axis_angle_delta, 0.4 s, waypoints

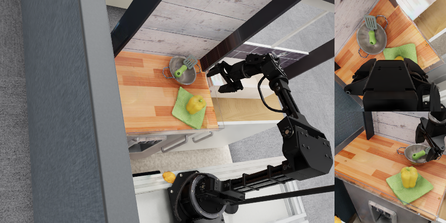R 300 -82 123, 16 16 -97, -65 -72 -22, 55. Camera -2 500 700, 29 -54 -79, -19 -84 51

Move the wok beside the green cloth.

position: -0.1 -0.2 0.2; rotation: -0.12 0.87 0.47 1.2; gripper: 5.6
